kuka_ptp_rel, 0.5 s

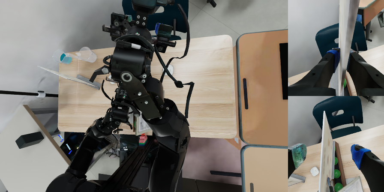R joints 100 11 -35 45 38 -36 -84, 511 -125 512, 76 4 -65, -19 -94 -28, 65. L joints -48 2 49 88 3 28 59, 448 -51 364, 96 -17 -23, -22 -94 -25, 3. Camera 298 -203 850, 5 22 -97, 0 -97 -22

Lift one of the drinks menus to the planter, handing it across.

R: PTP_REL {A1 1.91, A2 -1.76, A3 -0.37, A4 -4.40, A5 -0.42, A6 -0.15, A7 0.46}
R: GRIP(66.2)
L: PTP_REL {A1 -0.82, A2 2.56, A3 1.59, A4 -2.61, A5 1.56, A6 1.79, A7 0.20}
L: GRIP(0.0)
